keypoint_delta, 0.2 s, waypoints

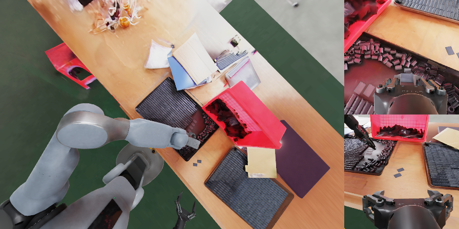R 123 724 -473, 44 59 67, 83 1 -56, 103. L 175 761 -113, 46 87 -15, -34 2 -94, 31. Camera 829, 1 100 10, 100 -1 0

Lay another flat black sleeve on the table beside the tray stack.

L517497462509494501506495492
